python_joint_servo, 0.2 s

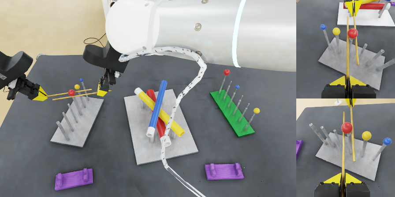R joints 32 -74 1 65 -9 28 -55, 633 165 113, -23 45 -86, 97 19 -16, 3. L joints 22 -22 -7 99 23 36 82, 615 346 118, 8 -48 -87, -98 -19 2, 4. Camera 183 23 592, 66 -1 -75, -2 -100 -1
right.servo_j([0.550, -1.294, 0.020, 1.138, -0.155, 0.491, -0.952])
right.gripper.move(0.003)
left.servo_j([0.388, -0.379, -0.119, 1.732, 0.399, 0.636, 1.439])
left.gripper.move(0.004)

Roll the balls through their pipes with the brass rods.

right.servo_j([0.562, -1.280, 0.024, 1.125, -0.157, 0.471, -0.944])
right.gripper.move(0.000)
left.servo_j([0.373, -0.363, -0.127, 1.723, 0.396, 0.612, 1.430])
left.gripper.move(0.000)
